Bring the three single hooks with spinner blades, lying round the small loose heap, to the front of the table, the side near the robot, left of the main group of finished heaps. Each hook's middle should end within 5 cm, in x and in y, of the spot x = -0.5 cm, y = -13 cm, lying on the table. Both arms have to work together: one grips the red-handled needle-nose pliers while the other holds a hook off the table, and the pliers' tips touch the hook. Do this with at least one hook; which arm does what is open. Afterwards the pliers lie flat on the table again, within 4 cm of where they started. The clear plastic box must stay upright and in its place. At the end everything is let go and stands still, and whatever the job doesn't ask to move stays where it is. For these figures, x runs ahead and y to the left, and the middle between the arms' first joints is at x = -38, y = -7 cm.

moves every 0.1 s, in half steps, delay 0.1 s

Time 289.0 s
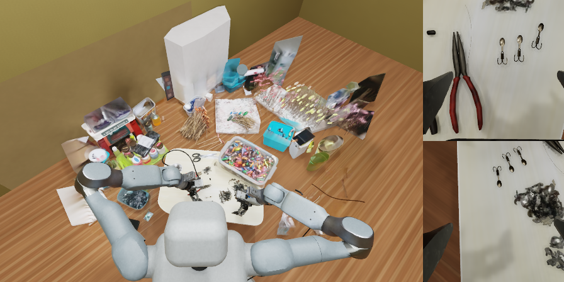C555 R530822364442581512519500598101e631724296 L488825382546588508517501401101e386705346

hold
hold
hold
hold
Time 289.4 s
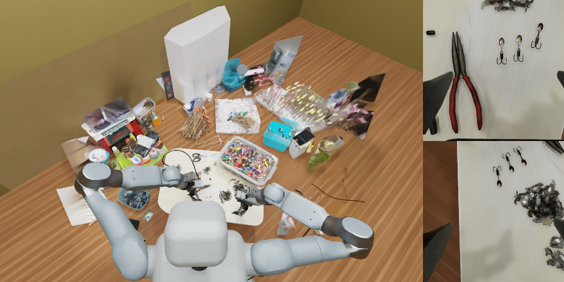C555 R530822364442581512519500598101e631724296 L488825382546588508517501401101e386705346

hold
hold
hold
hold
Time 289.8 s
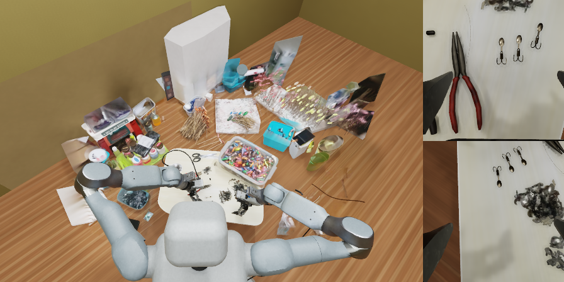C555 R530822364442581512519500598101e631724296 L488825382546588508517501401101e386705346

hold
hold
hold
hold
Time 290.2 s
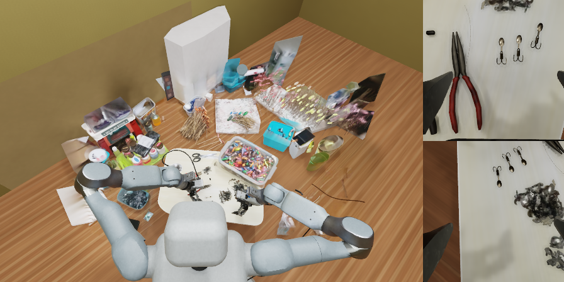C555 R530822364442581512519500598101e631724296 L488825382546588508517501401101e386705346

done
